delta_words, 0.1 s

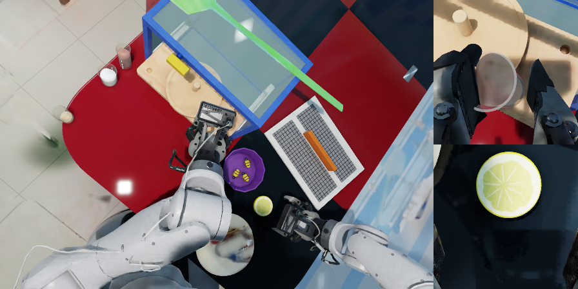R 370 770 -118, -48 85 24, 44 0 90, 92. L 131 617 132, 20 51 84, 97 0 -23, 31. Camera 846, 22 97 11, 97 -22 0

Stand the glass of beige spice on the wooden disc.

R right 0 open 1 L right 7 down 6 away 39 ccw 1 close 12
